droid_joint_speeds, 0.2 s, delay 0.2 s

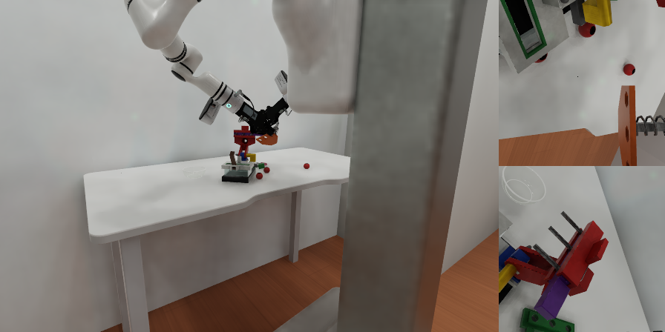R joints 4 121 -102 -116 18 66 -61, 405 -112 186, 67 32 -67, 74 -25 62, 22. L joints -34 -83 -45 -83 -120 57 152, 211 14 179, -22 -78 -59, 34 -62 70, 5. Camera -428 576 273, 78 -58 -24, -60 -80 0

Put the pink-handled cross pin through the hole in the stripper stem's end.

[0.30, -0.07, -0.11, 0.15, -0.24, 0.21, 1.08, 0.65, -0.56, 0.42, 0.42, -0.65, 0.65, -0.42, -1.58, 1.00]
